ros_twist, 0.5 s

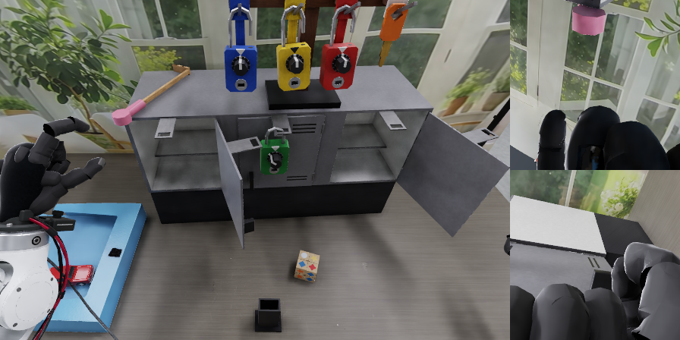R 411 -538 203, 87 -26 -42, -37 -91 -21, 0, tips -21 -150 191, -13 -144 183, -16 -120 109, -5 -119 103, 9 -115 89. L 454 260 392, 65 -74 -15, 57 34 75, 42, tips -42 147 179, -25 190 179, -9 140 101, 4 137 77, 16 137 66. Camera 78 -9 697, 73 0 -69, 0 -100 0

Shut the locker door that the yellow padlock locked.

right_twist: {linear: {x: 0.106, y: 0.048, z: 0.037}, angular: {x: -0.31, y: -0.19, z: 0.38}}
right_gripper: {position: 0.000}
right_thumb: {thumb_x: 0.007, thumb_y: -0.001, thumb_z: -0.001}
right_index: {index_x: 0.000, index_y: 0.000, index_z: 0.000}
right_middle: {middle_x: 0.000, middle_y: 0.000, middle_z: 0.000}
right_ring: {ring_x: 0.000, ring_y: 0.000, ring_z: 0.000}
right_little: {little_x: 0.000, little_y: 0.000, little_z: 0.000}
left_twist: {linear: {x: -0.021, y: 0.001, z: 0.013}, angular: {x: 0.51, y: 0.01, z: -0.13}}
left_gripper: {position: 0.044}
left_thumb: {thumb_x: 0.000, thumb_y: 0.000, thumb_z: 0.000}
left_index: {index_x: 0.000, index_y: 0.000, index_z: 0.000}
left_middle: {middle_x: 0.000, middle_y: 0.000, middle_z: 0.000}
left_ring: {ring_x: 0.000, ring_y: 0.000, ring_z: 0.000}
left_little: {little_x: 0.000, little_y: 0.000, little_z: 0.000}
